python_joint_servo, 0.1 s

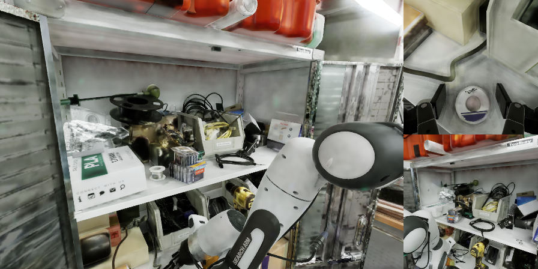R joints 5 67 12 -96 -21 202 -9, 707 285 -306, 55 40 -73, 59 -81 0, 68. Camera 162 448 275, 86 -45 -22, -46 -89 1
arm.servo_j([0.086, 1.164, 0.216, -1.670, -0.368, 3.531, -0.159])
arm.gripper.move(0.068)

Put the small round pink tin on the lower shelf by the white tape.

arm.servo_j([0.097, 1.062, 0.191, -1.810, -0.341, 3.570, -0.147])
